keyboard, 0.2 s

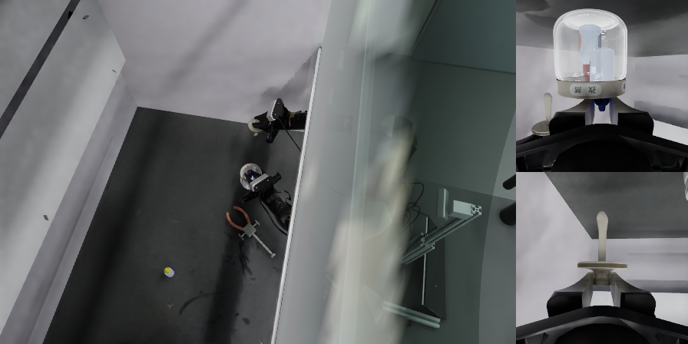R -2 1098 723, -87 42 25, -27 1 -96, 22. L -29 1198 563, -56 23 79, -82 0 -58, 18. Camera 1295, 0 90 43, 100 0 0

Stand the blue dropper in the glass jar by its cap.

R> x22 L> a1 x4
